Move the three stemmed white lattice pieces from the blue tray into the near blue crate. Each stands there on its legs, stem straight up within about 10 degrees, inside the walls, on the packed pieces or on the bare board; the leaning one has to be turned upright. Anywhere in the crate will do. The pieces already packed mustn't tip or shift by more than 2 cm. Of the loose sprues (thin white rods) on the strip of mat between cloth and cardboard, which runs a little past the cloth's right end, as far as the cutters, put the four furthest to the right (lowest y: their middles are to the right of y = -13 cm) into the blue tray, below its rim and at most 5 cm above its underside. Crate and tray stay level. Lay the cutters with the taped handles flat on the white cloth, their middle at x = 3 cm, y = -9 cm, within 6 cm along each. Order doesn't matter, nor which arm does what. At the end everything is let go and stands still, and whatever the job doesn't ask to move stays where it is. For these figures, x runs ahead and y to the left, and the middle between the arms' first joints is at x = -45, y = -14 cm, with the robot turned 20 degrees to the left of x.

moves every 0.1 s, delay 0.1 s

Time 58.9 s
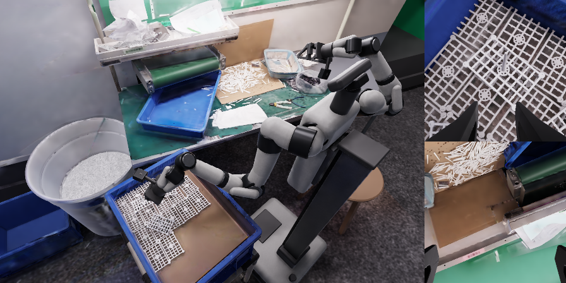C548 R599646502449561560414463464090e687674457 L433725375442580515533507594028e537711379

L492507506
L493505506
L494503504498500500500e498497516
L495505504e499497517
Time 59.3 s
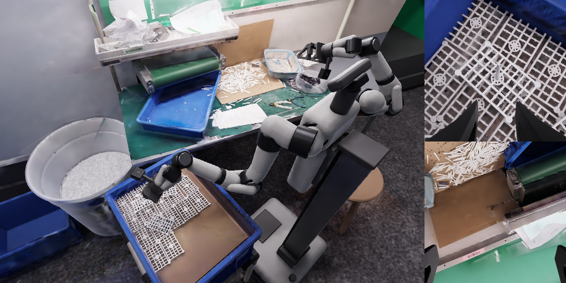C548 R599646502449561560414463464090e687674457 L430728378443581514533507594028e536709383

L495506503
L494506503
L496504500
L497501500
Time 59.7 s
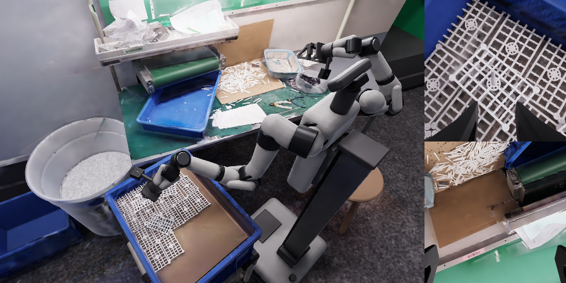C548 R599646502449561560414463464090e687674457 L429730379444581513533508594028e535709387

L498500500
L498500499
hold
hold
hold
